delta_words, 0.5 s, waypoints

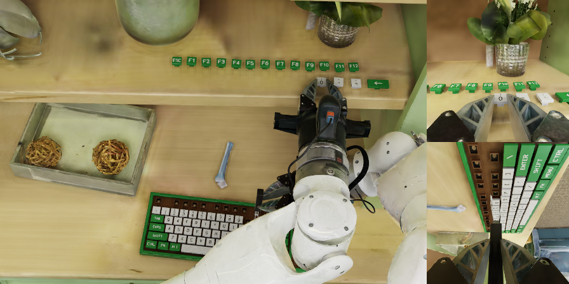R 109 1075 539, -72 69 9, -12 1 -99, 15. L 191 828 624, 10 17 98, 99 0 -11, 15. Camera 1196, 1 85 53, 100 -2 0

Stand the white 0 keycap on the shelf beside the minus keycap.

R down 1 close 15 L down 4 away 2 tipaway 0 close 15
